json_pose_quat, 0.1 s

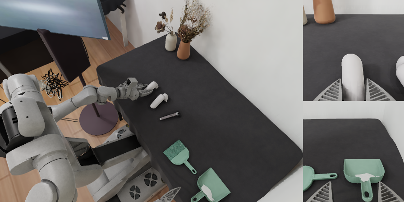R 330 -424 145, 85 0 -53, 0 -100 0, 68. L 561 201 28, 86 0 -50, 0 -100 0, 36. Camera 150 -450 1113, 29 44 -85, 83 -55 0
{"right": {"position": [0.330, -0.424, 0.145], "rotation": [0.001, -0.875, 0.002, -0.485], "gripper": 0.068}, "left": {"position": [0.561, 0.201, 0.028], "rotation": [0.001, -0.867, 0.000, -0.498], "gripper": 0.036}}

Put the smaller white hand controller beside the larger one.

{"right": {"rotation": [0.001, -0.874, 0.002, -0.485], "gripper": 0.070}, "left": {"position": [0.561, 0.201, 0.029], "rotation": [-0.001, -0.866, -0.001, -0.501], "gripper": 0.070}}
